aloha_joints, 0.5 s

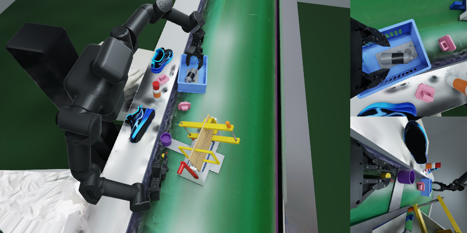R joints 2 -28 19 -68 -4 -33 76, 258 -91 -12, -13 92 -38, 99 14 0, 23. L joints 84 99 49 -60 5 -42 -53, 305 570 81, -4 -20 -98, -96 27 -1, 76. Camera 441 -513 1197, -13 50 -86, 97 24 -1
[1.467, 1.733, 0.854, -1.053, 0.090, -0.729, -0.921, 0.70, 0.031, -0.487, 0.339, -1.184, -0.069, -0.572, 1.332, 0.21]

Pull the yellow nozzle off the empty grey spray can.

[1.467, 1.733, 0.852, -1.053, 0.090, -0.729, -0.920, 0.70, 0.036, -0.488, 0.338, -1.191, -0.067, -0.569, 1.329, 0.33]
